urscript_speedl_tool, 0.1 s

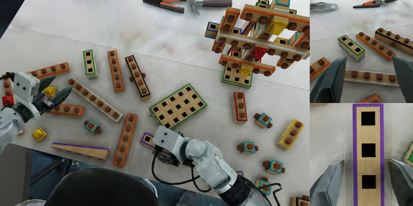R 23 670 134, -55 80 24, 42 1 91, 54. L -252 543 279, 50 32 80, 85 -1 -53, 55. Camera 687, 0 92 38, 100 0 0

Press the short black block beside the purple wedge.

speedl(in_tool([-0.016, 0.002, -0.170, -0.04, -0.03, 0.05]), a=5) # right
rq_move(93) # right
speedl(in_tool([0.000, 0.000, 0.000, 0.00, 0.00, 0.00]), a=5) # left
rq_move(84) # left
